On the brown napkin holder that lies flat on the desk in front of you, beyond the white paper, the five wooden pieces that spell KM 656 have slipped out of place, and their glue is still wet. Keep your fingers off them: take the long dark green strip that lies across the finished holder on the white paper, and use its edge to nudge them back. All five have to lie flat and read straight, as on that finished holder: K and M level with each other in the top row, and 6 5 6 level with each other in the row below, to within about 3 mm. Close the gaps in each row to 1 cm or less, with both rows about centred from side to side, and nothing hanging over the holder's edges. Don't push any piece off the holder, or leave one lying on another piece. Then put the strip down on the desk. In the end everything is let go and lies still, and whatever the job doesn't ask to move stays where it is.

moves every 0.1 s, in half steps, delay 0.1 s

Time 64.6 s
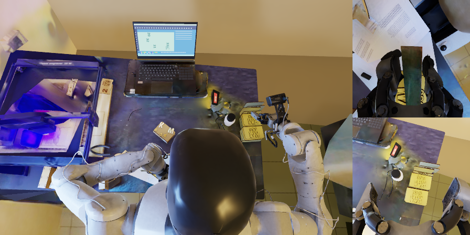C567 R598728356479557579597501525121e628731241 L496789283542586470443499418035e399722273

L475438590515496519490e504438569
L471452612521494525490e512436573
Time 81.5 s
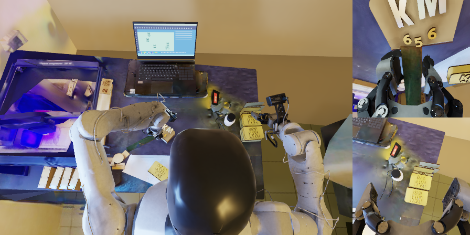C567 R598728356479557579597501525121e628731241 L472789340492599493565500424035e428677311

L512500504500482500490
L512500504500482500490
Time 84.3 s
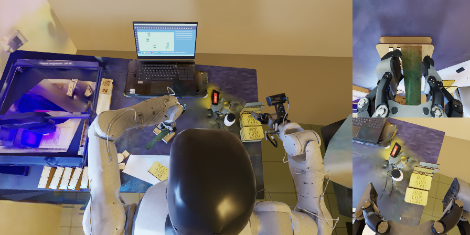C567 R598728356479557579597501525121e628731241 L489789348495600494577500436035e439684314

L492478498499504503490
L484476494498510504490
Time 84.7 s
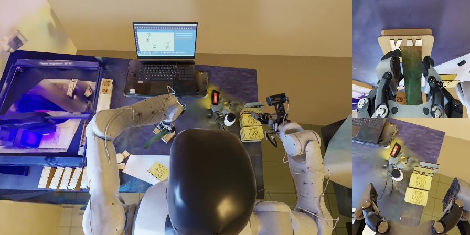C567 R598728356479557579597501525121e628731241 L486785346492599492574501432035e437681313

L445488467493514507490
L462486479496512505490
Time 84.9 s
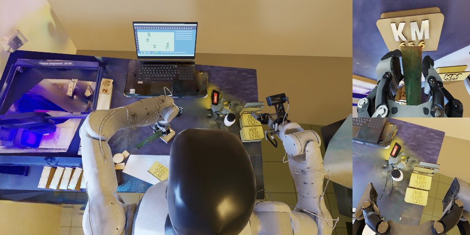C567 R598728356479557579597501525121e628731241 L480784343489599490570500429035e434680313

L482492490497506502490
L494496499
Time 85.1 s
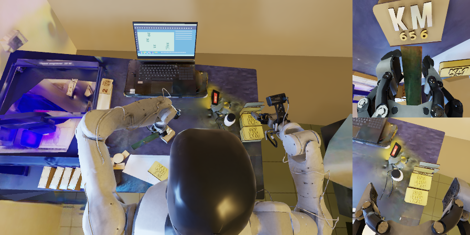C567 R598728356479557579597501525121e628731241 L476783341487598489567500426035e431679312

hold
hold
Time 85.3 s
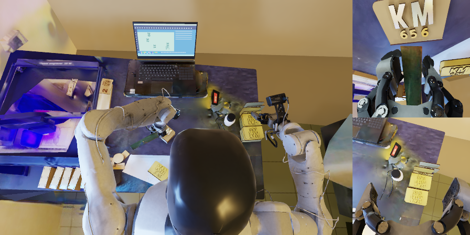C567 R598728356479557579597501525121e628731241 L476783340486598488567500426035e431678312

L487494516503500498490
L475490531505500497490
L455494558521498477490
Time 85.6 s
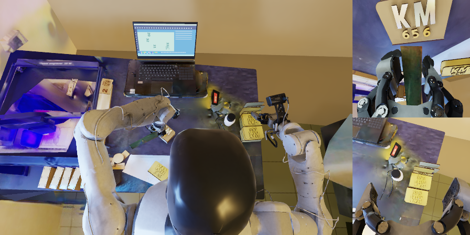C567 R598728356479557579597501525121e628731241 L474782342487599489566500425035e429678311

L443498578538496459490
L431508574541494454490
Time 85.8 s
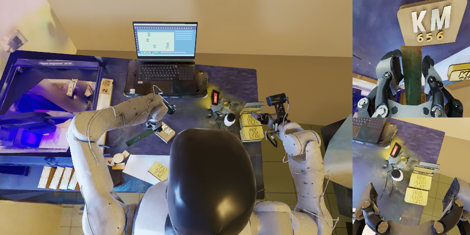C567 R598728356479557579597501525121e628731241 L470782350499600500567501425035e421677308

L438520567539496453490
L446546552537494454490
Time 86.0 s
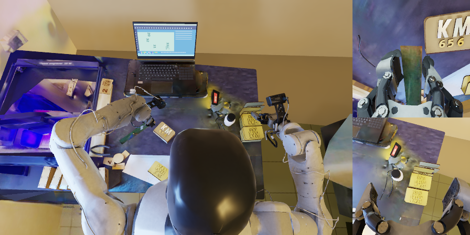C567 R598728356479557579597501525121e628731241 L465782357512598513567501426035e412677303

L450566545537494454490e439570444
L465566516522496471490e468562466
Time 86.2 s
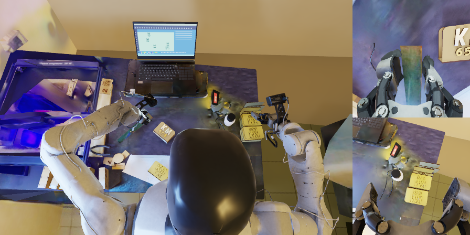C567 R598728356479557579597501525121e628731241 L460787365533589531568500427034e402683296

L478554500508494487490
L501528502504498495490
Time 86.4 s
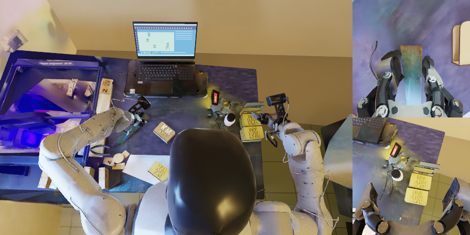C567 R598728356479557579597501525121e628731241 L456794366540584537570499428034e399689293

L500518500
L501506502
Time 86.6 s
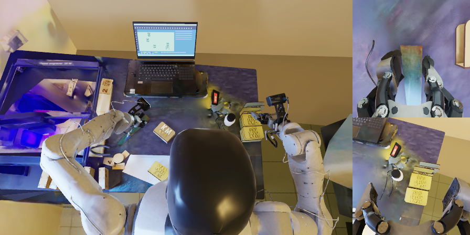C567 R598728356479557579597501525121e628731241 L456796366540583538570499429034e400691293

hold
hold
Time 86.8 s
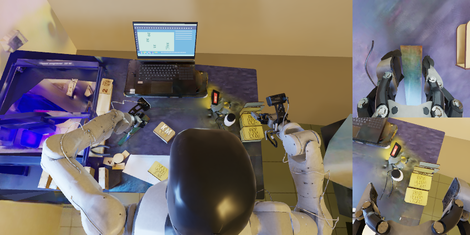C567 R598728356479557579597501525121e628731241 L456796366540583538570499429034e400691293

hold
L500498500500502500523
L500494500500500500523
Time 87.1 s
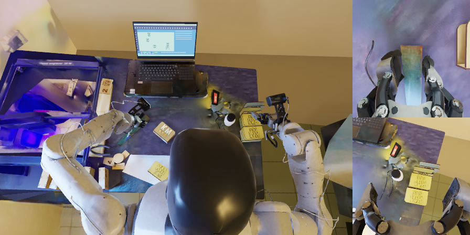C567 R598728356479557579597501525121e628731241 L456797366540583538570499428036e400691293

L498470501500500500520
L499446498499500498505
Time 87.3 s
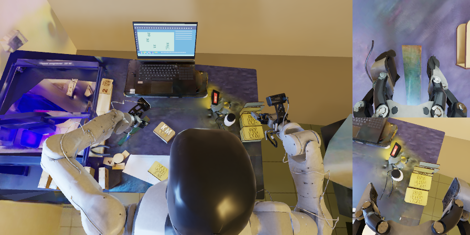C567 R598728356479557579597501525121e628731241 L456796366540583538570499428052e400691293

L496422498
L493412493
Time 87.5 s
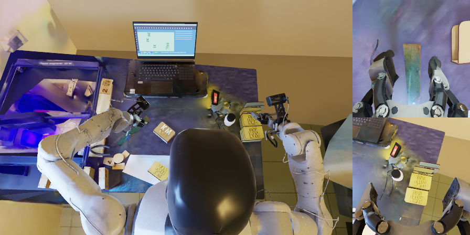C567 R598728356479557579597501525121e628731241 L455790366540583538570498429057e397687291

L491420494
L493434493e471486464
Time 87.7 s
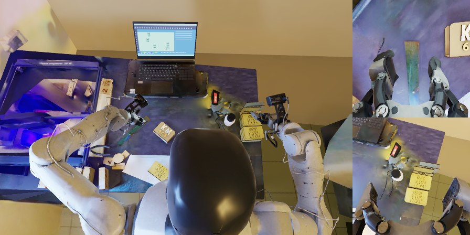C567 R598728356479557579597501525121e628731241 L454784365540584537570498429057e395684288

L496456493e480496473
L499472496
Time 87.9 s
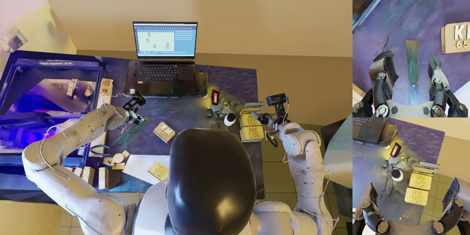C567 R598728356479557579597501525121e628731241 L453776364540583538570499429057e392682284

L499490496
L500494500
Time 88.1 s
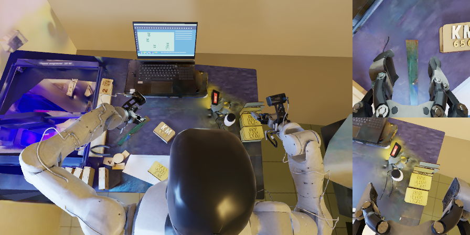C567 R598728356479557579597501525121e628731241 L453774364541583538570498429057e391682283

hold
hold
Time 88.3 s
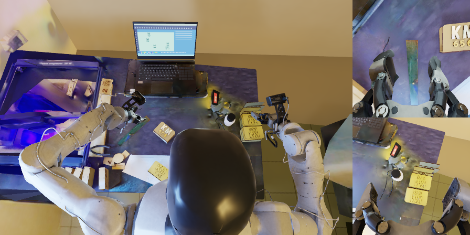C567 R598728356479557579597501525121e628731241 L453774364541583538570498429057e391682283

hold
hold
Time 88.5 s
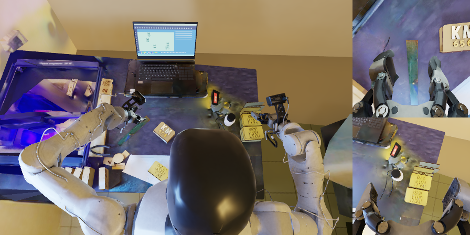C567 R598728356479557579597501525121e628731241 L453774364541583538570498429057e391682283

hold
hold
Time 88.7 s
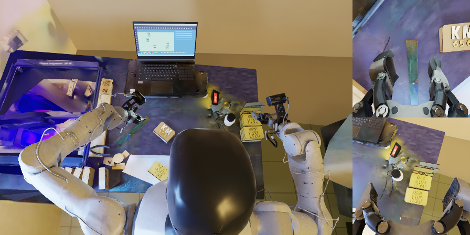C567 R598728356479557579597501525121e628731241 L453774364541583538570498428057e391682283

hold
hold
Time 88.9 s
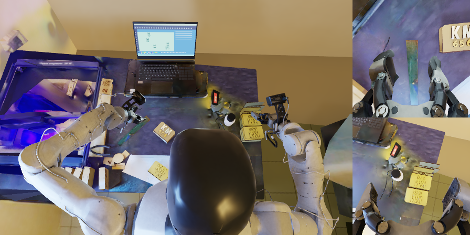C567 R598728356479557579597501525121e628731241 L453774364541583538570498428057e391682283

hold
hold
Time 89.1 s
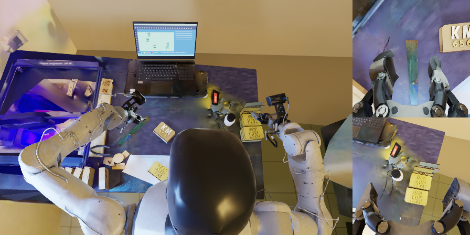C567 R598728356479557579597501525121e628731241 L453774364541583538570498428057e391682283

hold
hold
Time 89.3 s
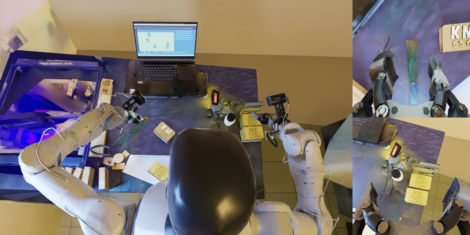C567 R598728356479557579597501525121e628731241 L453774364541583538570498428057e391682283

done
